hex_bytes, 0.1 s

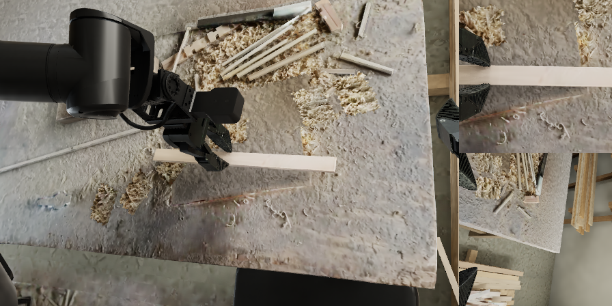R 134 498 220, -17 59 79, 98 2 19, 95. L -285 671 225, 9 98 -16, -17 -14 -98, 25. Camera 715, -36 88 30, 92 38 0

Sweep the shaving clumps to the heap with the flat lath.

8008008008008008000007658738007E87EC88DFFF
